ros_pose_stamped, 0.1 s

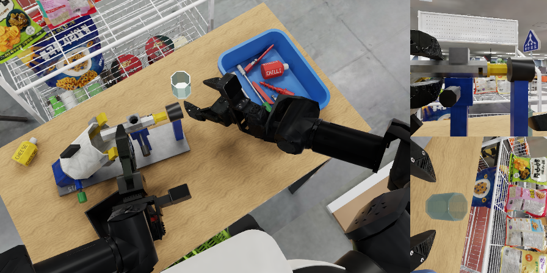R 565 -255 64, 85 22 -48, 25 -97 0, 79. L 526 -22 187, 94 -35 0, 0 0 -100, 28. Camera 137 6 1077, 28 -19 -94, -57 -82 0
right_pose: {position: {x: 0.5653, y: -0.2551, z: 0.0639}, orientation: {x: -0.853, y: -0.107, z: -0.506, w: 0.063}}
right_gripper: {position: 0.0788}
left_pose: {position: {x: 0.5258, y: -0.0218, z: 0.1871}, orientation: {x: -0.405, y: 0.580, z: -0.581, w: 0.402}}
left_gripper: {position: 0.0278}

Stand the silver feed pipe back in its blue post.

right_pose: {position: {x: 0.5651, y: -0.2549, z: 0.0637}, orientation: {x: -0.853, y: -0.107, z: -0.506, w: 0.063}}
right_gripper: {position: 0.0792}
left_pose: {position: {x: 0.5247, y: -0.0221, z: 0.1851}, orientation: {x: -0.406, y: 0.582, z: -0.580, w: 0.401}}
left_gripper: {position: 0.0000}
